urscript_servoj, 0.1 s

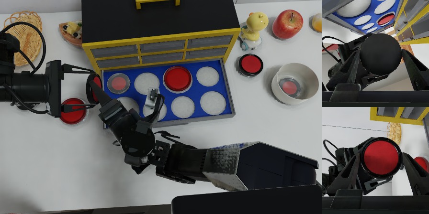R joints 70 132 -77 -55 -37 84, 301 170 149, 84 54 -4, 2 -11 -99, 68. L joints 0 101 -74 44 -57 -82, 308 192 149, 15 -84 -52, 92 -8 39, 68. Camera 74 50 656, 34 -2 -94, -7 -100 0
servoj([1.2205, 2.3028, -1.3417, -0.9514, -0.6491, 1.4649]) # right
rq_move(66) # right
servoj([-0.0004, 1.7633, -1.2958, 0.7734, -0.9949, -1.4384]) # left
rq_move(67) # left

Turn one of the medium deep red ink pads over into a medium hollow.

servoj([1.2207, 2.3028, -1.3435, -0.9485, -0.6504, 1.4649]) # right
rq_move(109) # right
rq_move(127) # left
